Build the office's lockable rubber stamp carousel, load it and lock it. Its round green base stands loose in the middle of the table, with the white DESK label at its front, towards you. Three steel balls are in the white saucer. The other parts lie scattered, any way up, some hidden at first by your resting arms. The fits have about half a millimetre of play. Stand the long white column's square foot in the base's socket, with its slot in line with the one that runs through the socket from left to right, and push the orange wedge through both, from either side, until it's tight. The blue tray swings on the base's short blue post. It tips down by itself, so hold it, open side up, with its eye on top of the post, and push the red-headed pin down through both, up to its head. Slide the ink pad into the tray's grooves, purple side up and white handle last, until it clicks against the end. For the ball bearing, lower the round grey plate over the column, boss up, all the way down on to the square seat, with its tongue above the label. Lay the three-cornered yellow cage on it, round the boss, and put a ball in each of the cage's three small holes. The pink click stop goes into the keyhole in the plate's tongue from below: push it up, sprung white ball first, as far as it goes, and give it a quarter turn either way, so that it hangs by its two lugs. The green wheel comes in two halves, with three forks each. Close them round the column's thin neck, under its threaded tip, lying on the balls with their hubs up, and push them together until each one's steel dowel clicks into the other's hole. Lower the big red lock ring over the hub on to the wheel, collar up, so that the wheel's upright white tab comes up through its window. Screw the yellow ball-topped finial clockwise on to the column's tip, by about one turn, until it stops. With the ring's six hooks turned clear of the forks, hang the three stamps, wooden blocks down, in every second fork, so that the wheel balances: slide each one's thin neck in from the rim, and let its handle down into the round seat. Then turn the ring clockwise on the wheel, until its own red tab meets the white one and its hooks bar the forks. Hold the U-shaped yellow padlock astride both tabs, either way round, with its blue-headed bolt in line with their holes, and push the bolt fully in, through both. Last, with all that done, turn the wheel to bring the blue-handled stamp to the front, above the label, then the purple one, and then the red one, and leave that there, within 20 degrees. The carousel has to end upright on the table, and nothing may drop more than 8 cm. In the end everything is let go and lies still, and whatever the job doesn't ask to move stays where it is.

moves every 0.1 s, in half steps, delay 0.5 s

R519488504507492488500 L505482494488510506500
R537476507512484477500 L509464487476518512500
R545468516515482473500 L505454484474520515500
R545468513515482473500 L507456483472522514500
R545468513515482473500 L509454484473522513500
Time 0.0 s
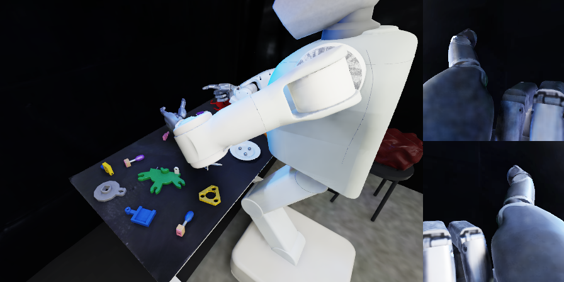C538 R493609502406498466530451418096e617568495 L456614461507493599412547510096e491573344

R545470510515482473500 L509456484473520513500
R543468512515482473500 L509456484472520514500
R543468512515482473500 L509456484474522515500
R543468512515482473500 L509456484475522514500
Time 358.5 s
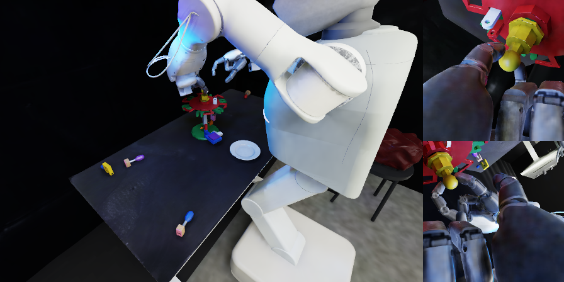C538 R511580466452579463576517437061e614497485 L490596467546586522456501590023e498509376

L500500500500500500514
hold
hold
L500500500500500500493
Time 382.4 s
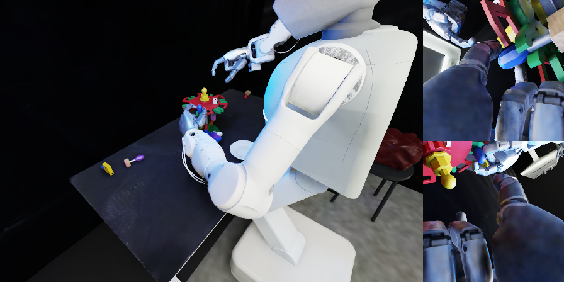C538 R511580466452579463576517437061e614497485 L485608444543499590410499543032e515594320

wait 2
L492488484
L486476468
L472466464495500504500
L463460466492502507500
L444448471485502514500
L431440476477502518500
L425436474476502519505
L425436474476502519505
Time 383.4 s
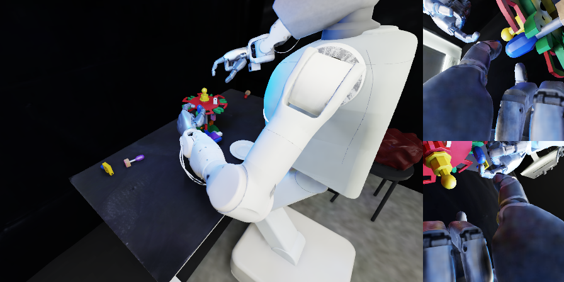C538 R511580466452579463576517437061e614497485 L482605440543500590410499543032e513591317

L425436474477502521500
L426434476477502521500
L425434477476502519500
L423434476476504519500
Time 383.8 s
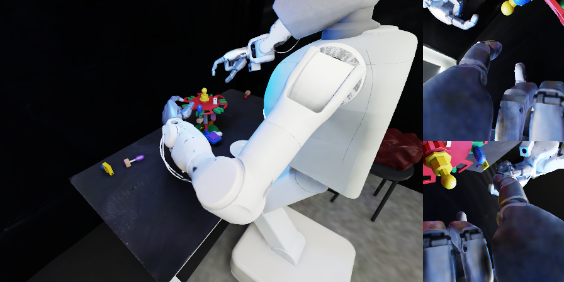C538 R511580466452579463576517437061e614497485 L470593434544516588411496545033e507580311

L426434476477504521505
L428434477477502521505
L427434478479502519505
L427432478479502519500
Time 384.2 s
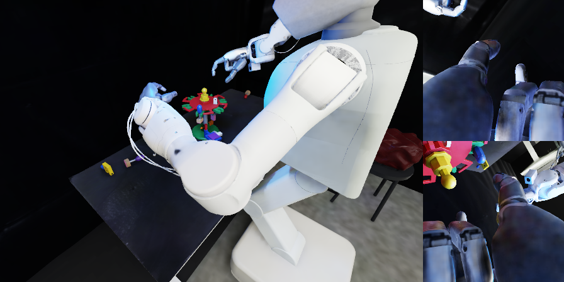C538 R511580466452579463576517437061e614497485 L454580428542537583413491548036e500570311

L428432480477504521500
L428430480477504521500
L463458490487502511500
L493484500
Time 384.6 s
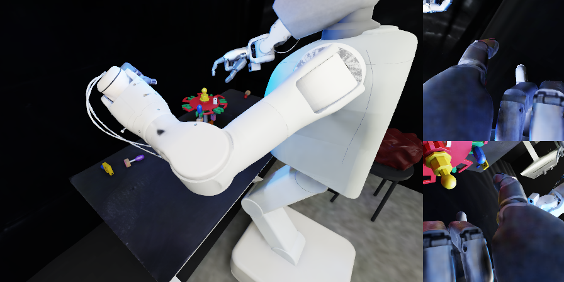C538 R511580466452579463576517437061e614497485 L438566423536558573416487552040e494563316

hold
hold
hold
L499510504497500500500e500502503
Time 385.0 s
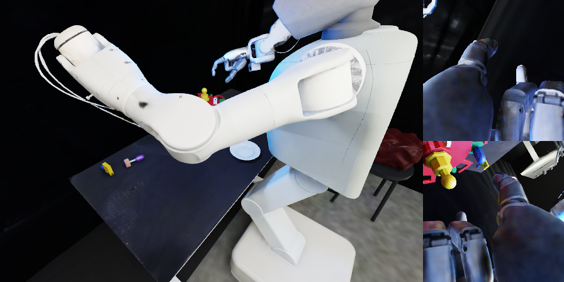C538 R511580466452579463576517437061e614497485 L423553418529573562419484556042e487555327

L498540513490498500500e498504509
L498578523479496502500e498506513
L496614529466494505500e496508522
L498640530459496509500e496510529
L503658527452496512500e495512534
L507668518447498518500e497514538
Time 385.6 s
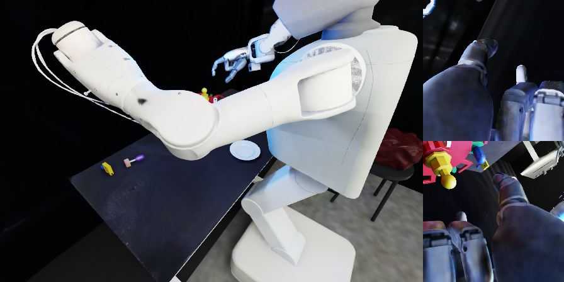C538 R511580466452579463576517437061e614497485 L423555419528575560419486556042e487555328

L508670506445502524500e499514539
L509666494443506530500e499514542
L508652486444510536500e501512543
L506632482447514538500e501512543
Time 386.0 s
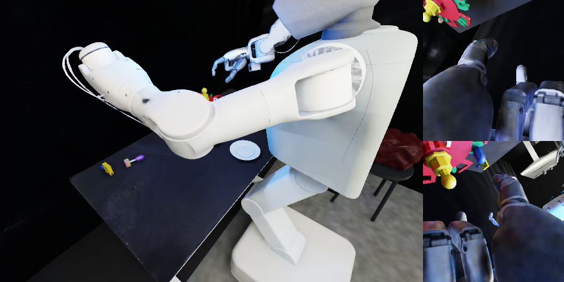C538 R511580466452579463576517437061e614497485 L422581425522590538417497556042e486556333

L503612480450518541500e504512542
L501590481455524541500e504512538
L497570483460526540500e504510535
L495552489467526538500e505508531
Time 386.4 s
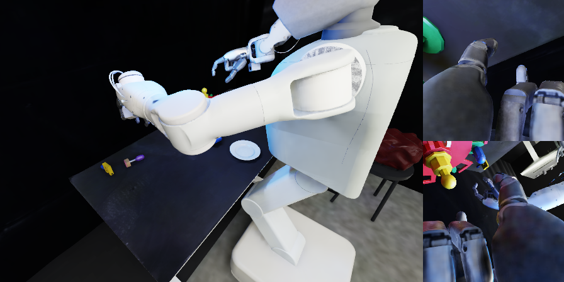C538 R511580466452579463576517437061e614497485 L424618424503600497418504557042e486559341

L496538495474524533500e504506528
L497526500481522526500e503504522
L498516503487518521500e504502515
L499508502493510512500e503502510
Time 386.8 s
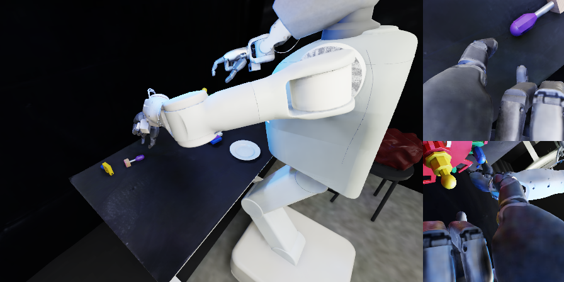C538 R511580466452579463576517437061e614497485 L424640420470588464426503567042e486562350

Le502502504
hold
hold
hold
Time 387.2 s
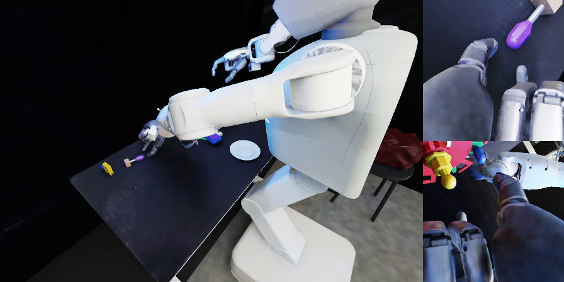C538 R511580466452579463576517437061e614497485 L424648419445571456438501579042e487563355

hold
L498500499
L495500496
L494500495
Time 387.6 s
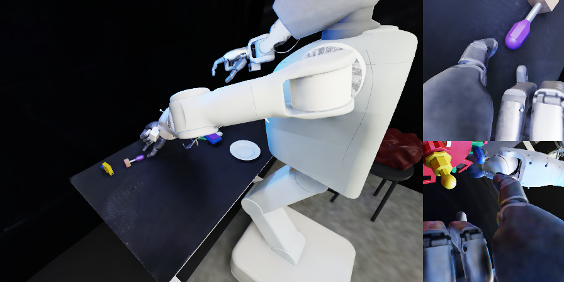C538 R511580466452579463576517437061e614497485 L423649419441568457441500581042e487563356

L494500495e497484510
L495500494500500497500e496480512
L494496498
L494500495
L494502495
L495502494
L495500494
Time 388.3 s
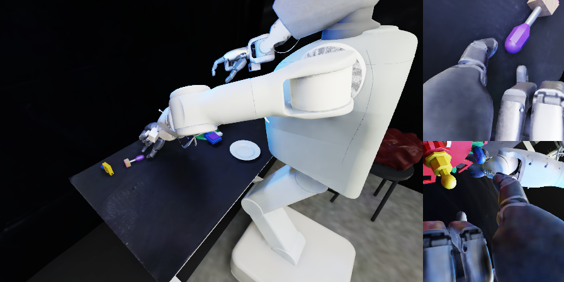C538 R511580466452579463576517437061e614497485 L422649418441568457441500581042e487562357

L495500494
L494500495e498490509
L495500496e498488509
L496498499
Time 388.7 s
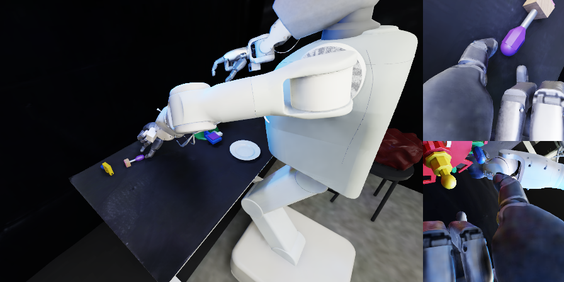C538 R511580466452579463576517437061e614497485 L421649417442569457441500581042e487561357

L495502496
L495502496
L495504496
L495504496
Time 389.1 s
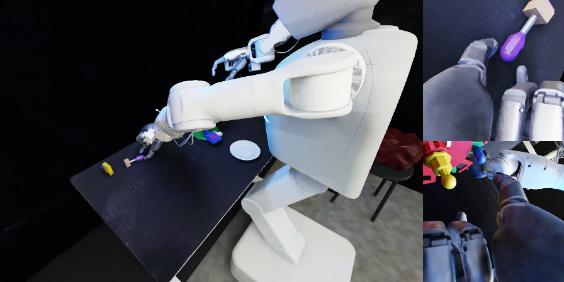C538 R511580466452579463576517437061e614497485 L420649416442569457441501581042e486560357

L496504495500500497500
L498502496
L495502496
L495504496
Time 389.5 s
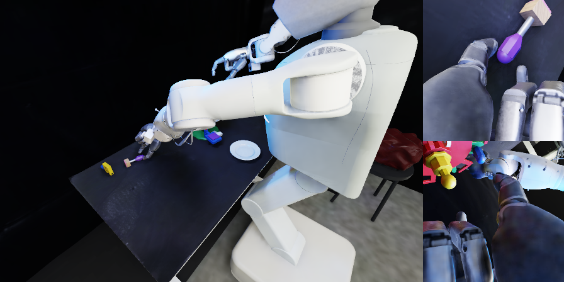C538 R511580466452579463576517437061e614497485 L419649415442569457441500581042e486559358

L497506498
L495506496
L497504498
L498504499
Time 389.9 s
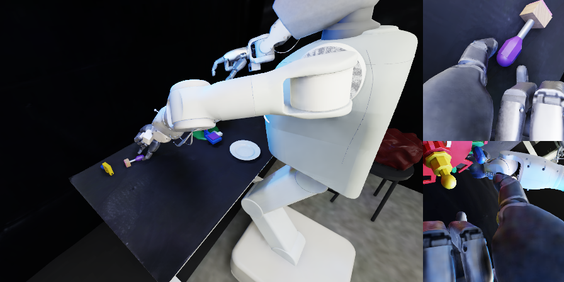C538 R511580466452579463576517437061e614497485 L418650414442569457441501581042e487560358

L498504499
L498504499500500500494
L500502500500500500494
L500502500500500500488
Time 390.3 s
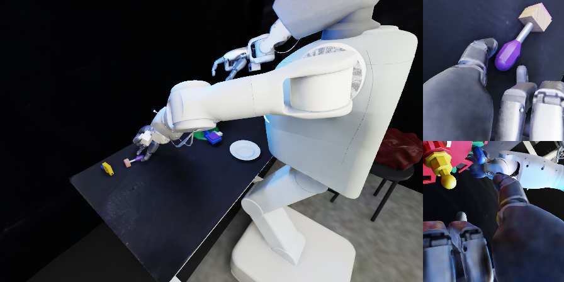C538 R511580466452579463576517437061e614497485 L417651414443569457441501580042e487560358

L500500500500500500491
L500502500
L500504500
L500506500
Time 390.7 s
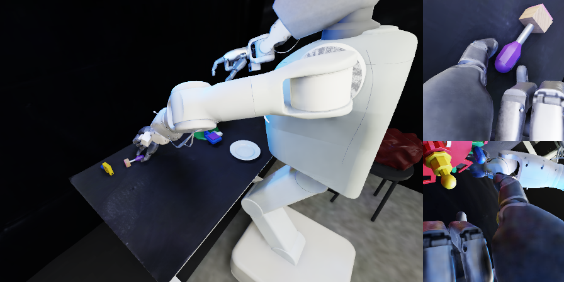C538 R511580466452579463576517437061e614497485 L417652413443569457441501580041e487561358

L500506500
L500504500500500500472
L500502500500500500472
L500502500500500500484
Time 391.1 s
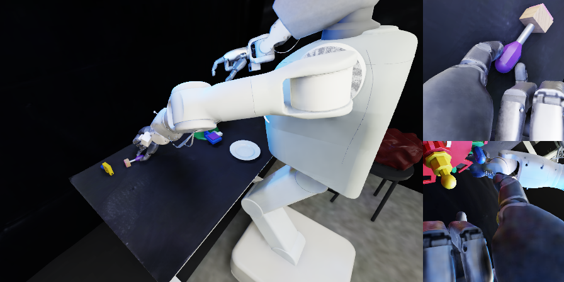C538 R511580466452579463576517437061e614497485 L417652413443569457441501580029e487561359

L500502500500500500484
L500500500500500500484
L501500498
L501500498
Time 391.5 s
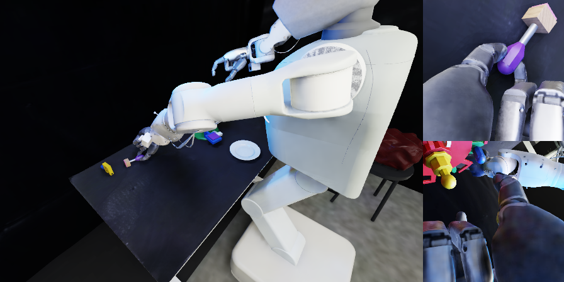C538 R511580466452579463576517437061e614497485 L417653413442569457441501580019e487562359

L500500500
hold
hold
hold
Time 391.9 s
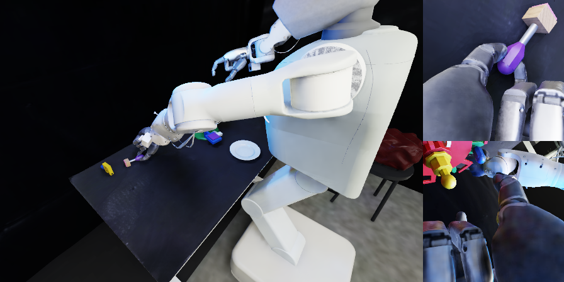C538 R511580466452579463576517437061e614497485 L417653414442569457441501580019e487562359

hold
L502474501
L502448501
L507428515508498493490
L518424530515498486490
L523420539519496481490
L526420542520496480490
L529418546521496478490
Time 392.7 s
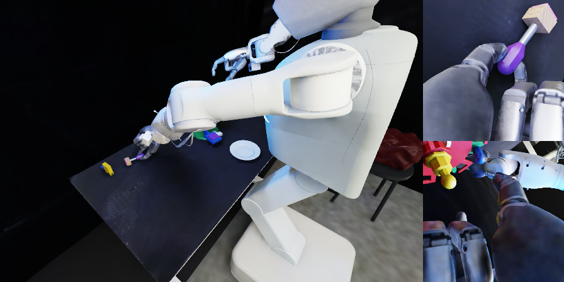C538 R511580466452579463576517437061e614497485 L418649414443569457441502581019e486559357

L527418545521496478490
L529418546521496481490
L529420546520496480490
L529420546521496478490
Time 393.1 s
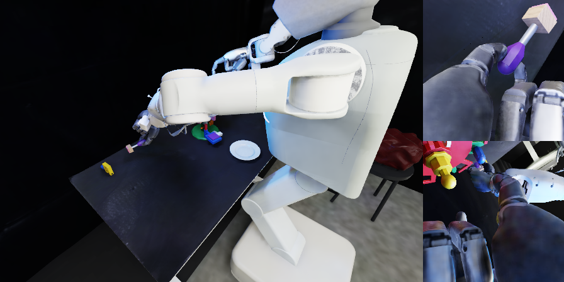C538 R511580466452579463576517437061e614497485 L422633421452580464439500580019e484550351

L529418546523496479490
L530420544520496480490
L530420544520498480490
L517454527511500488490
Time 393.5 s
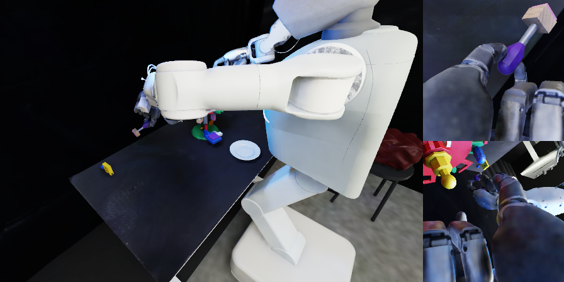C538 R511580466452579463576517437061e614497485 L429616430467591476437497578019e483543348

L502488507
hold
hold
hold
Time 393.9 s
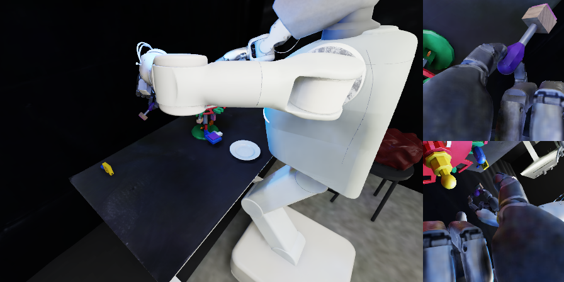C538 R511580466452579463576517437061e614497485 L435599440482598490434496575019e483539347

L510504517506500495490e500506507
L532516561518502479490e502520531
L560530611533502462490e505538561
L585534644547500450490e512554578
L594530656554496443490e523566587
L589524649555492441490e533570586
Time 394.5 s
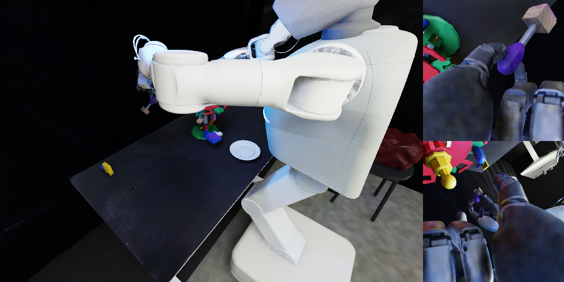C538 R511580466452579463576517437061e614497485 L437596443486599494434496575019e483539349

L574520626550486445490e538566577
L554516592538484456490e536556559
L529510551522490474490e524534535
L510504520510496490490e511512513
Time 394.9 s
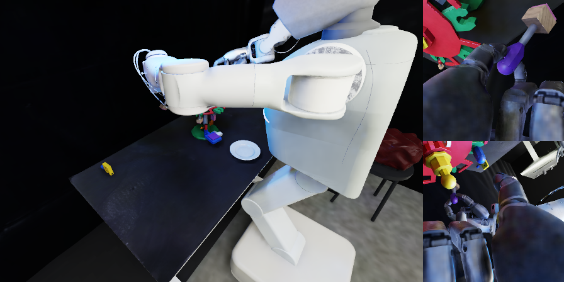C538 R511580466452579463576517437061e614497485 L450601467517596522432495573019e485547361

L502500504
hold
hold
hold
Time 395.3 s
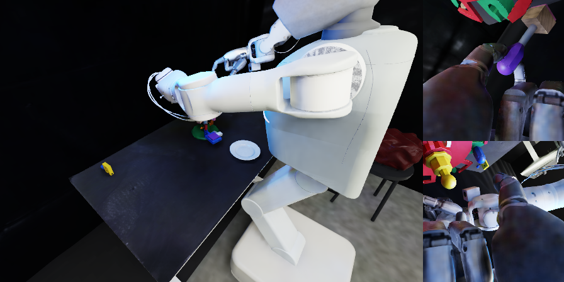C538 R511580466452579463576517437061e614497485 L463605490544573553424498565019e492559374

hold
L501500498
L504500495
L505500494
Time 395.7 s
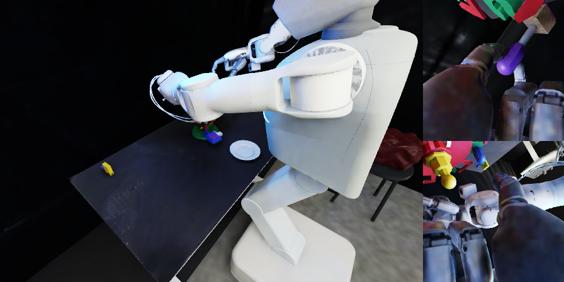C538 R511580466452579463576517437061e614497485 L464605492545570555423498564019e493561376

L505500494
L505500494
L504500495
L505500496
L506498495
L505498494
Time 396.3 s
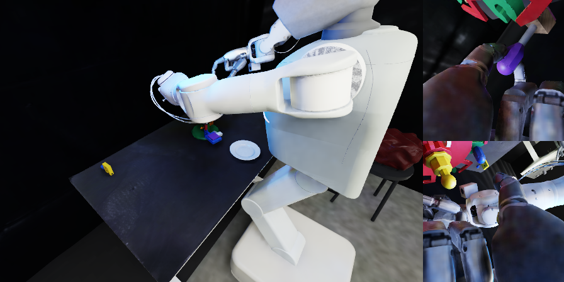C538 R511580466452579463576517437061e614497485 L465605491545570555423498564019e492561374

L504500495
L506500495
L506500495
L502500497
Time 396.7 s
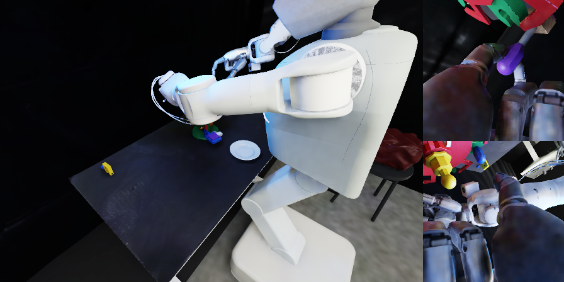C538 R511580466452579463576517437061e614497485 L466605490545570555423498564019e491561372

hold
hold
hold
hold
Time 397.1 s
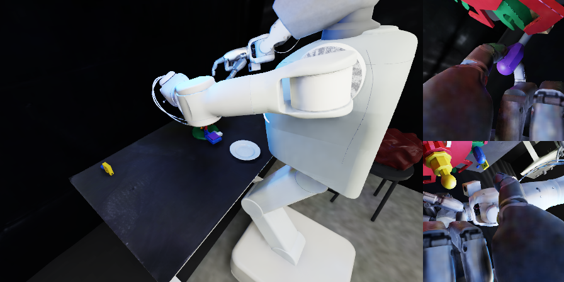C538 R511580466452579463576517437061e614497485 L467605489545570555423498564019e490561370

L502500497
L504500495497502500490
L504502495
L505502494498502503490
L504502495
L502500497
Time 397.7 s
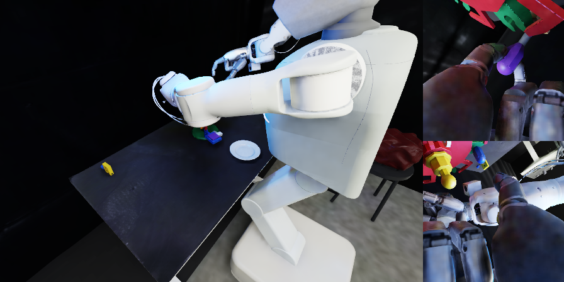C538 R511580466452579463576517437061e614497485 L467605488545570555423498564019e490561370

L505500496
L504500495
L504502495
L504502495
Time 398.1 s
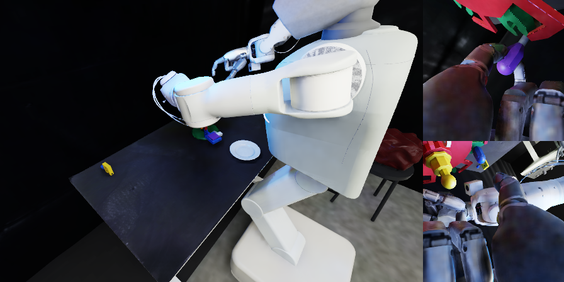C538 R511580466452579463576517437061e614497485 L468605487545571554424499565019e490561368

L505500494
L505500494
L504502495
L505502496
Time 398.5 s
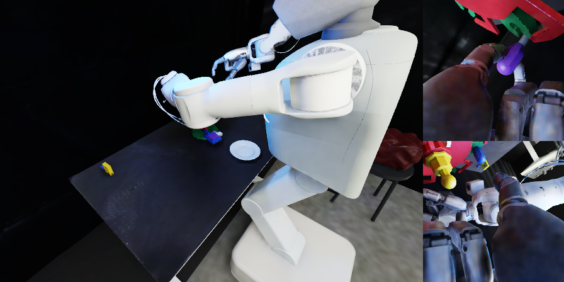C538 R511580466452579463576517437061e614497485 L469605486545571554424499565019e489561367

L504500495
L504500495
L504500495
L504502495
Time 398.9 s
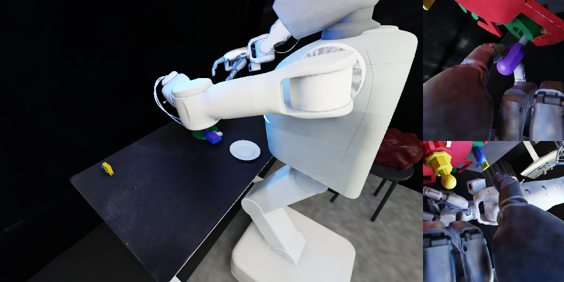C538 R511580466452579463576517437061e614497485 L470605485545571554424499565019e489561366

L504502495
L505502496
L504500495
L505502494
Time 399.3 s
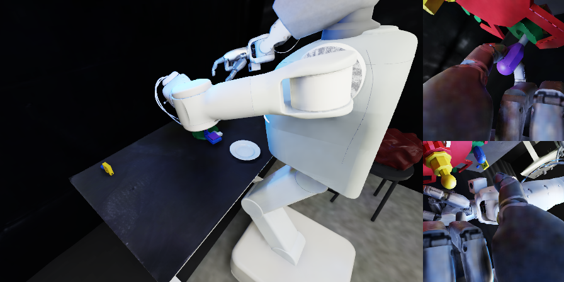C538 R511580466452579463576517437061e614497485 L471605485545571554424499565019e488561364

L502502497
L501504498
L501506498
L501508498
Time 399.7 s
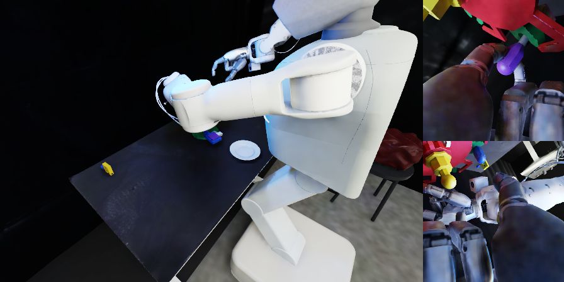C538 R511580466452579463576517437061e614497485 L472605484545571554424499565019e488561363

L501508498
L500506500
L502506501
L502506501
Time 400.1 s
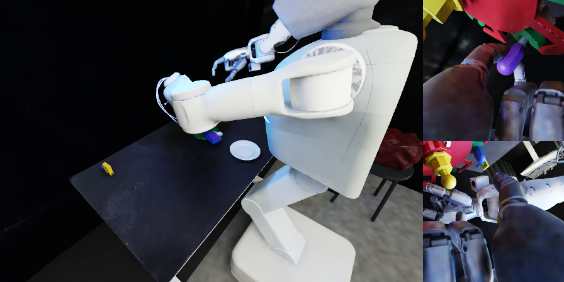C538 R511580466452579463576517437061e614497485 L473606483545571554424499565019e488561362

L500506500
hold
hold
hold
